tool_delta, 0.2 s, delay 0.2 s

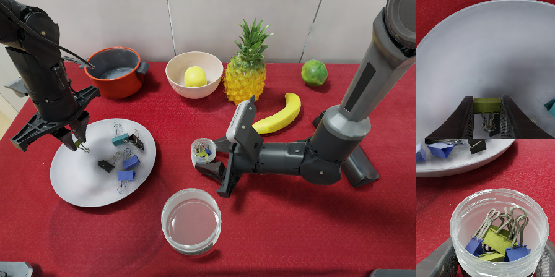R -9 433 268, -84 44 31, 35 1 93, 51. L -268 379 273, -11 99 -8, 45 13 89, 18. Camera 458, -1 81 59, 100 1 0

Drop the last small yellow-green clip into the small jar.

R500500500500500500496 L438529471491486500494
